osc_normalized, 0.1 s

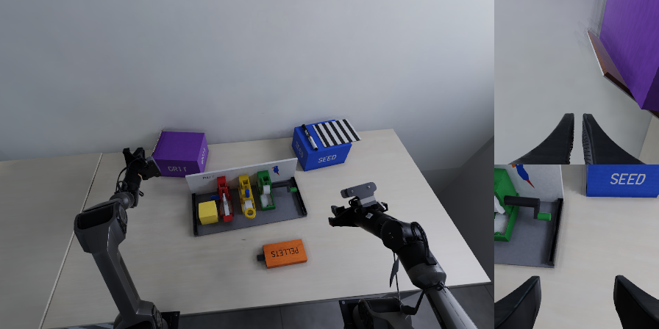R 265 -268 206, 69 15 -70, 21 -98 -1, 58. L 586 419 147, 100 2 -5, -4 -10 -99, 9. Camera -77 17 874, 62 -1 -79, -6 -100 -3

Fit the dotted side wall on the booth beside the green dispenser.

[0.000, 0.000, 0.000, 0.000, 0.000, 0.000, -0.18, -0.080, 0.033, -0.056, -0.169, 0.055, 0.020, 0.51]
